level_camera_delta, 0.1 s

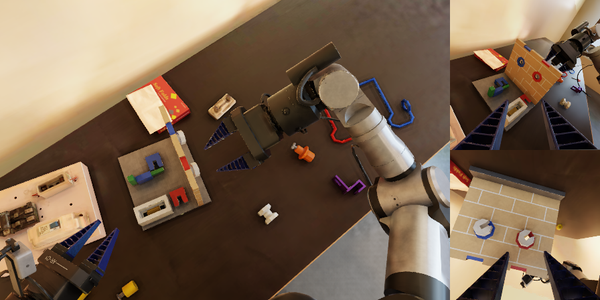R -22 670 233, -78 54 -30, 49 25 -83, 53. L -224 626 78, 48 24 84, 84 -41 -36, 51. Camera 810, 0 94 35, 100 0 0

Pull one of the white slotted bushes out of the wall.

R492504499475512490499 L500500500500500500499
